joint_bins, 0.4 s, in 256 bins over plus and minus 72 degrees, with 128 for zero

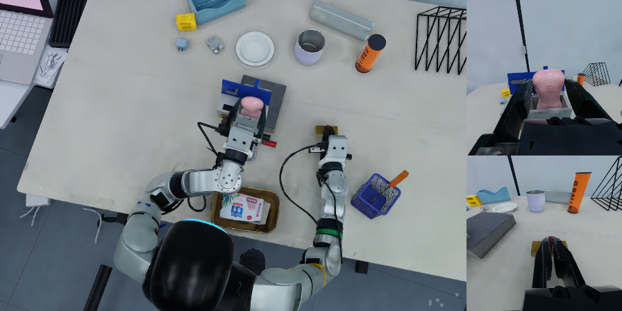R joints -34 -35 16 32 40 3 10, 439 -196 56, 95 24 -21, 24 -97 -3, 5. L joints -55 13 -36 -26 -43 45 70, 365 0 260, 99 -3 10, -3 -100 -4, 47. Camera -1 -63 1130, 27 8 -96, 26 -96 0

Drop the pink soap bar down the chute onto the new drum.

128 128 128 128 128 128 128 0 132 129 124 130 133 122 126 110
